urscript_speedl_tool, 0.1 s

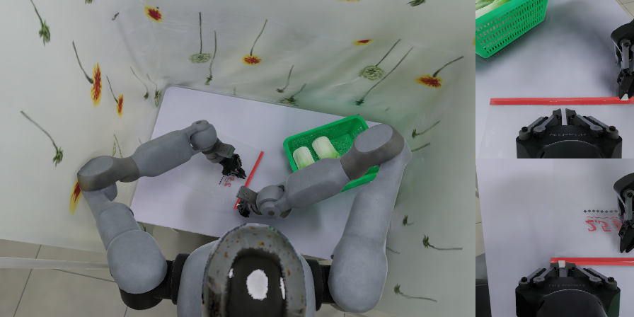R 12 1267 243, -34 93 16, 42 0 91, 12. L 35 1267 355, 51 82 -24, -43 1 -90, 9. Camera 1280, 1 95 32, 100 -1 0

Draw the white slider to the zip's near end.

speedl(in_tool([-0.005, -0.002, 0.004, -0.01, -0.02, 0.06]), a=5) # right
rq_move(194) # right
speedl(in_tool([0.000, 0.000, 0.000, 0.00, 0.00, 0.00]), a=5) # left
rq_move(255) # left
